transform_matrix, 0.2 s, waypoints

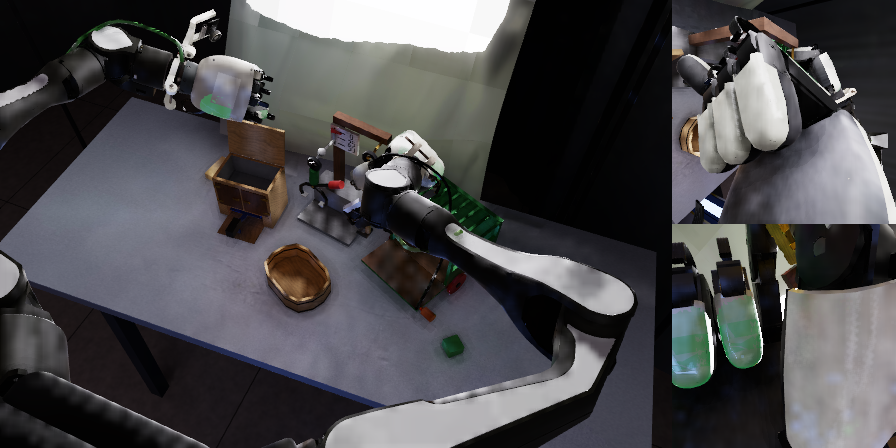R 512 14 179, 28 80 -53, -89 42 18, 17, tips 31 94 75, 35 54 80, 26 77 6, 42 73 -5, 58 70 -17. L 532 249 237, 42 2 -91, 6 -100 1, 38, tips 18 -100 73, 21 -41 88, 10 -74 11, 26 -74 1, 43 -74 -10. Camera -126 -221 880, 57 27 -77, 41 -91 0
right matrix: -0.370 -0.887 0.277 0.512 -0.416 0.425 0.804 0.014 -0.831 0.182 -0.526 0.179; gripper: 0.017; thumb: 0.031 0.094 0.075; index: 0.035 0.054 0.080; middle: 0.026 0.077 0.006; ring: 0.042 0.073 -0.005; little: 0.058 0.070 -0.017
left matrix: 0.904 0.063 0.423 0.532 0.060 -0.998 0.019 0.249 0.423 0.008 -0.906 0.237; gripper: 0.038; thumb: 0.018 -0.100 0.073; index: 0.021 -0.041 0.088; middle: 0.010 -0.074 0.011; ring: 0.026 -0.074 0.001; little: 0.043 -0.074 -0.010

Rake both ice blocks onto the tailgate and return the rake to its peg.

right matrix: -0.296 -0.925 0.239 0.473 -0.486 0.361 0.796 0.020 -0.822 0.119 -0.557 0.189; gripper: 0.000
left matrix: 0.904 0.063 0.423 0.532 0.061 -0.998 0.019 0.249 0.424 0.008 -0.906 0.237; gripper: 0.045
